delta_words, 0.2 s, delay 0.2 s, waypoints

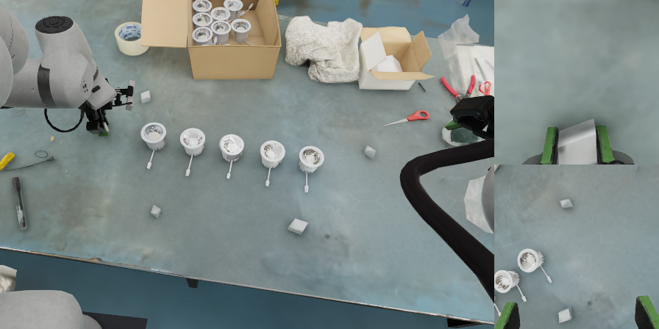R 392 456 306, 6 88 47, 72 28 -63, 86. L -342 833 575, -1 100 0, 12 0 -99, 28. Camera 848, 6 87 49, 100 -7 0

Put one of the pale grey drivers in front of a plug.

R tipaway 0 L up 52 near 2 tipaway 0 close 27
